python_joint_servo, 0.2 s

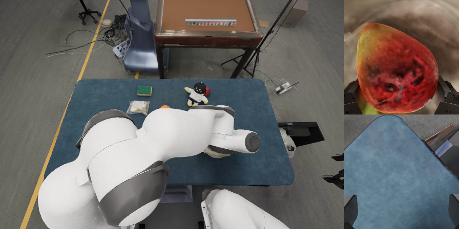R joints -31 -41 -26 -147 -18 108 42, 164 -565 323, 0 0 -100, -73 68 0, 85. L joints -35 31 -25 -115 49 136 -42, 341 -249 60, 30 12 -95, -94 18 -28, 60. Camera 133 -16 848, 41 2 -91, 1 -100 -1
right.servo_j([-0.538, -0.716, -0.462, -2.561, -0.311, 1.882, 0.726])
right.gripper.move(0.085)
left.servo_j([-0.616, 0.549, -0.445, -2.006, 0.852, 2.378, -0.725])
left.gripper.move(0.060)

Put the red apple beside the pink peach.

left.servo_j([-0.602, 0.526, -0.480, -2.008, 0.832, 2.311, -0.492])
left.gripper.move(0.020)
